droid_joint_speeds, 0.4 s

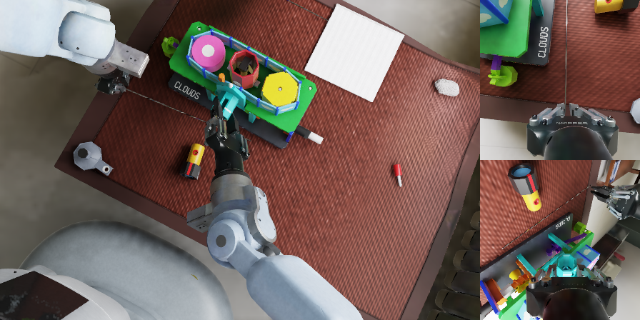R joints -8 40 -70 112 -64 -29 -21, 477 -25 123, 73 47 -50, 2 71 71, 37. L joints -41 -64 120 -89 -66 28 22, 444 199 27, -1 0 -100, -100 -7 1, 12. Camera 266 -169 1118, 13 7 -99, 45 -89 0

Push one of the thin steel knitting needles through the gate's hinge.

[0.00, 0.00, 0.00, 0.00, 0.00, 0.00, 0.00, 1.00, 0.04, -0.07, 0.06, 0.05, -0.06, -0.06, -0.05, 0.88]
